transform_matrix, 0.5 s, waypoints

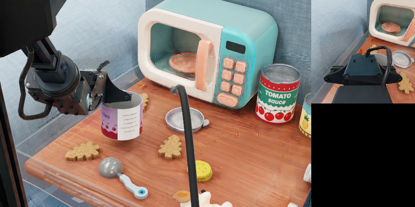R 291 163 84, 76 42 -49, 48 -88 -2, 5. Camera -163 -275 495, 66 49 -57, 60 -80 0
matrix: 0.438 0.477 0.762 0.291 0.221 -0.879 0.423 0.163 0.872 -0.017 -0.490 0.084; gripper: 0.005

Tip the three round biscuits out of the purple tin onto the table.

matrix: 0.303 0.514 0.802 0.292 0.171 -0.858 0.485 0.177 0.938 -0.010 -0.348 0.071; gripper: 0.000
